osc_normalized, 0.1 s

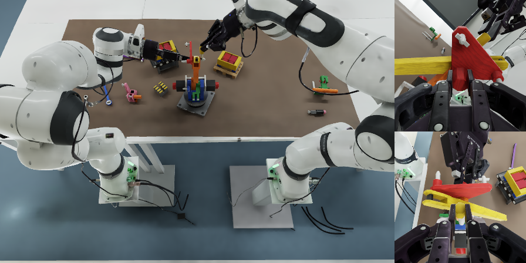R 340 -3 362, -4 72 -69, 100 4 -1, 15. L 340 68 297, -15 -97 -19, -71 -3 70, 23. Camera -294 6 982, 42 2 -91, 1 -100 -2

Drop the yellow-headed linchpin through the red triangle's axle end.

[0.010, 0.002, 0.034, 0.000, 0.000, 0.000, 1.00, -0.008, -0.004, -0.001, 0.000, 0.000, 0.000, 0.99]
